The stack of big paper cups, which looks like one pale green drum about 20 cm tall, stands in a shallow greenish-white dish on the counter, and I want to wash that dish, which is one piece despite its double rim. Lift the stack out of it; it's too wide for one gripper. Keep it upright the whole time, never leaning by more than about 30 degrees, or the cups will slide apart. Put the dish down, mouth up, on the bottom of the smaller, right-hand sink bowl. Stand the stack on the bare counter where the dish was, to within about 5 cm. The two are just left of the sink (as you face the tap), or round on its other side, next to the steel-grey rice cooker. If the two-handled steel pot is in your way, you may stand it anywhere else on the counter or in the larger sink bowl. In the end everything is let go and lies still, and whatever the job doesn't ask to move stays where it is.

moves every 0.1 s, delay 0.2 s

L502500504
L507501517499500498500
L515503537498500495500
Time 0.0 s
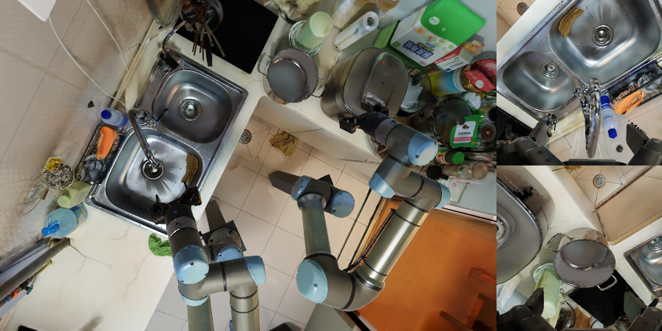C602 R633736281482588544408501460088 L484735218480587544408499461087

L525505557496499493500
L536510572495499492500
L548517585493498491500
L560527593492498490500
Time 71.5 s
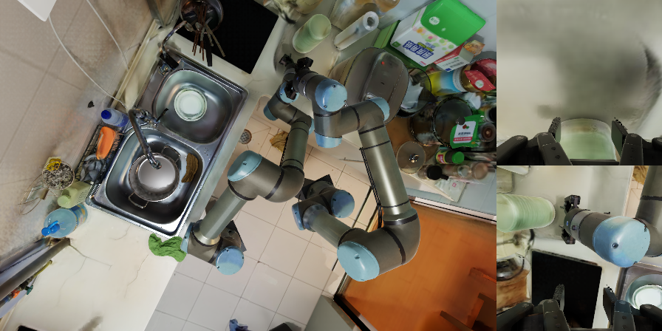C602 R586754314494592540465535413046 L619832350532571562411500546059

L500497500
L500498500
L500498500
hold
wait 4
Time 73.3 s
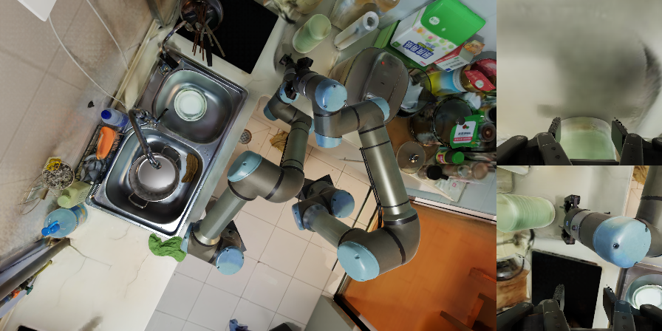C602 R586754314494592540465535413046 L619831350532571563411500546059

done
